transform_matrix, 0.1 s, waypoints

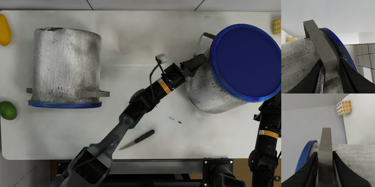R 334 -414 245, 88 -33 -35, -31 16 -94, 22. L 448 -168 262, 58 -81 4, -1 4 100, 22. Camera 407 33 1097, -8 -2 -100, -1 -100 2
right matrix: -0.362 -0.311 0.879 0.334 -0.931 0.162 -0.326 -0.414 -0.041 -0.936 -0.348 0.245; gripper: 0.022
left matrix: 0.811 -0.015 0.584 0.448 0.585 0.035 -0.811 -0.168 -0.009 0.999 0.037 0.262; gripper: 0.022

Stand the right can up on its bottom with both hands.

right matrix: -0.369 -0.344 0.864 0.310 -0.929 0.172 -0.328 -0.402 -0.036 -0.923 -0.383 0.226; gripper: 0.000
left matrix: 0.789 0.055 0.612 0.428 0.612 0.018 -0.791 -0.155 -0.055 0.998 -0.020 0.222; gripper: 0.017
